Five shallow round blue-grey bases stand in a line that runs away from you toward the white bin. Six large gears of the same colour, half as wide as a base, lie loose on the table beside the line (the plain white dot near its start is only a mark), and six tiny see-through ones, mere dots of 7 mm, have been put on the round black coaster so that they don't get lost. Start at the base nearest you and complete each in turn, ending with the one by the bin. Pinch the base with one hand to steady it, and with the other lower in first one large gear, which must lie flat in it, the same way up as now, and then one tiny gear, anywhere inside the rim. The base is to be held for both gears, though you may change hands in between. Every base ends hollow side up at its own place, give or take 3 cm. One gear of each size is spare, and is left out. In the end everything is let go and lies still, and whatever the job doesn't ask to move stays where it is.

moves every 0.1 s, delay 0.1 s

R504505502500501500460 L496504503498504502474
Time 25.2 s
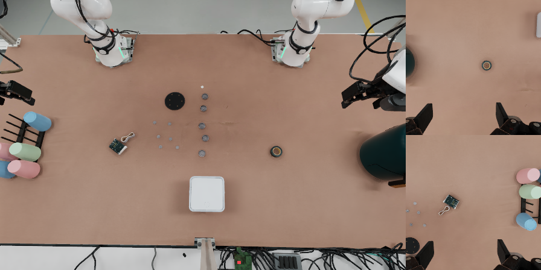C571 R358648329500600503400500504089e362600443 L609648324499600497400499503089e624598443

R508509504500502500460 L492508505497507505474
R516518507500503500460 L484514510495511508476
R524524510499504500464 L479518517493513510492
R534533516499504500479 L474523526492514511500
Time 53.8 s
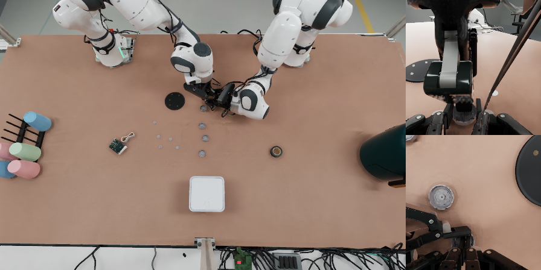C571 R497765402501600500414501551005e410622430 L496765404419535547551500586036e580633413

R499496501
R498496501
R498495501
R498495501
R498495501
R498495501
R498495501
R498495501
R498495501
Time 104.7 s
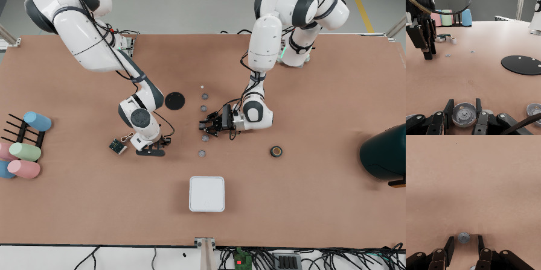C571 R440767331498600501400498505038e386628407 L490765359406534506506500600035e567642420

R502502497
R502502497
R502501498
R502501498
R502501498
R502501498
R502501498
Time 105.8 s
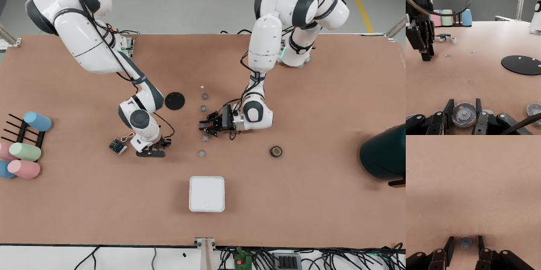C571 R440768329500600500400500504038e386628407 L490765359406534506506500600035e567642420

R499500503
R499500503
R498500503
R498500503
R498500503500500501462 L500499500500500500521
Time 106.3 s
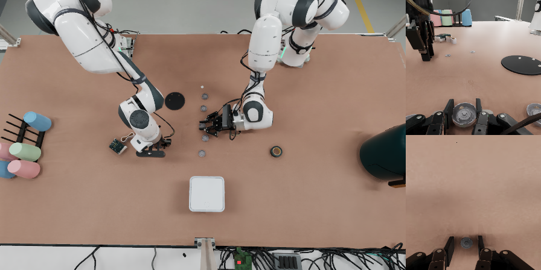C571 R440768329500600500400500504038e386628407 L490765359406534506506500600035e567642420

R498500503500500501462 L500499500500500500521
R498500503500500501462 L500499500500500500521
R498499504500500501477 L500499500500500500514
R498499504500500501484 L502496500
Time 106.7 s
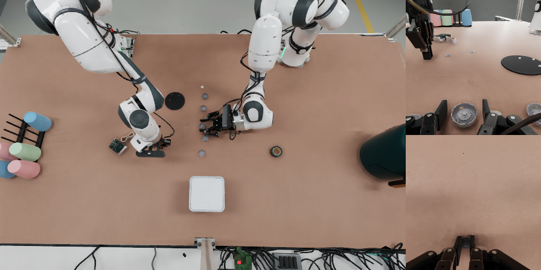C571 R440768329500600500400500504016e386628407 L490765359406534506506500600055e567642420

R498499504500500500484 L504494500
R498492504500500500484 L508488500e499492509
R498485504 L511483500e500488511
R503470505 L519473499
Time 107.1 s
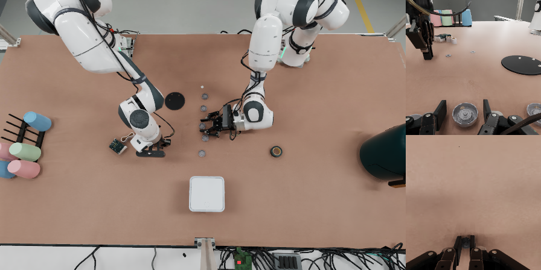C571 R441768329500600500400500504016e386628408 L491764358406534506506501600056e568640420

R508457506 L524465500
R527452513 L529463484501499500500
R545453519 L531463468502498501500
R561462523 L523479458503497501500
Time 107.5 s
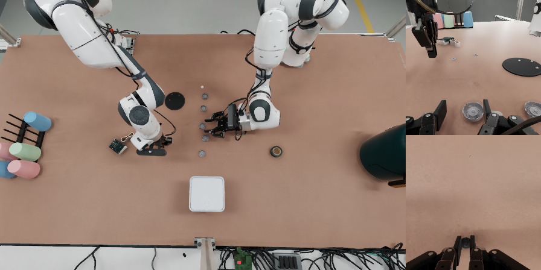C571 R445760329502600499400502503016e387625410 L497758354407535505506502600056e570637420

R571472523502501502490 L513495455503497501500
R573480521502502502490 L499510468503498501500
R573486517501503502490 L487521482
R569494510501504502490 L482525494
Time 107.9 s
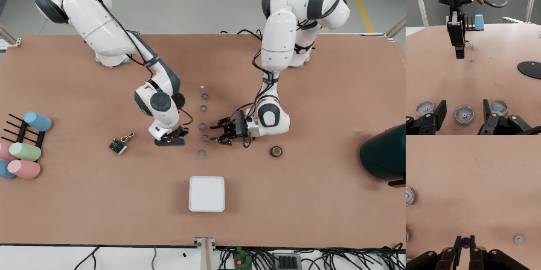C571 R466751338501600499400501500016e394624414 L503753342406535501502502600056e573636417

R565501506501504502490 L481523498
R550510499501504502490 L485516496
R538516494501503502490 L490509493
R524518489500503502490 L492504492501498502500
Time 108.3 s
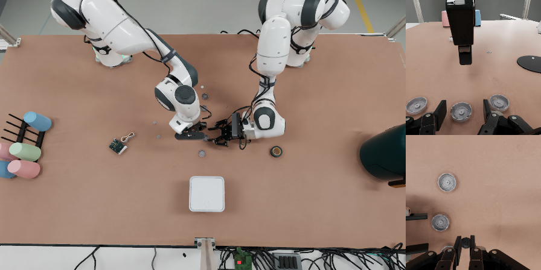C571 R485751343502600500400502500016e402630414 L500759343407536504505501600056e571641416

R516517487500504503490 L493502492501498503500e490513503
R510512488499504503490 L494501492501498503500e490512503
R508508489499504503490 L494501492501498503500
R504503490498503503490 L494502492501498502500
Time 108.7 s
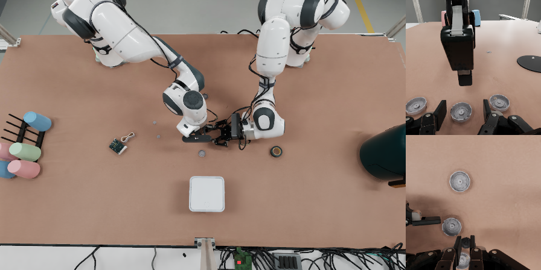C571 R491757342503600502400503501016e406637412 L500759343407536504505501600056e571641416

R501499490498503504490 L493502492501498502500
R498497491498503504490 L493502492501498502500
R497497491498503504490 L493502492501498502500
R496497491498503504490 L493502492501498502500
